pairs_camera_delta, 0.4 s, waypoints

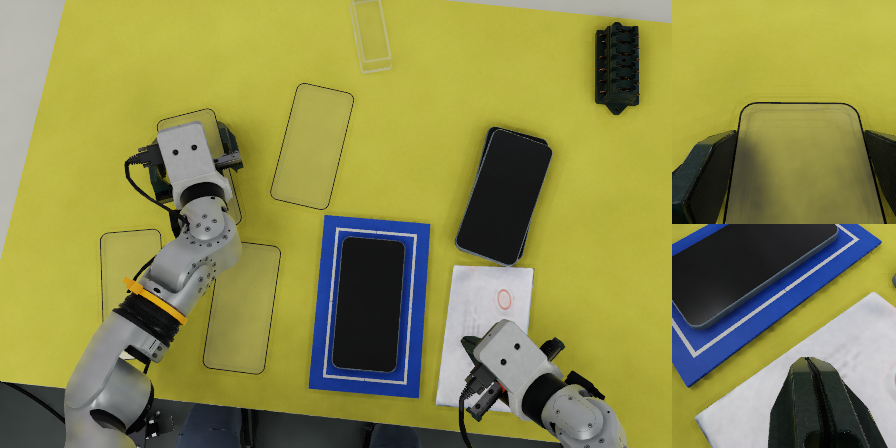R 146 132 926, -55 -38 74, 69 -71 15, 0. L -173 -103 1002, -25 -72 65, 96 -26 8, 70. Camera 976, 0 -20 -98

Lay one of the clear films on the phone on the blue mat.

R: position x=+0 y=+0 z=+0 rotation rx=+0.1 ry=+0.0 rz=+0.0 | L: position x=+1 y=-4 z=-13 rotation rx=+0.7 ry=+0.9 rz=-0.5 grip=-11
